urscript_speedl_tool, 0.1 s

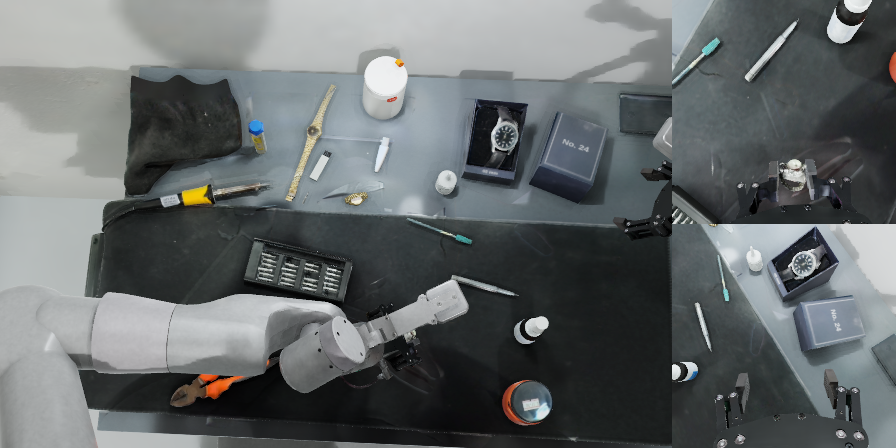R 393 1006 302, -48 82 31, 54 0 84, 71. L 98 1152 148, 45 87 22, 45 -1 -89, 26. Camera 1208, 0 97 26, 100 0 0

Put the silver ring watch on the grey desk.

speedl(in_tool([0.000, 0.000, 0.000, 0.00, 0.00, 0.00]), a=5) # right
rq_move(0) # right
speedl(in_tool([0.005, -0.133, -0.020, -0.09, -0.03, 0.22]), a=5) # left
rq_move(201) # left
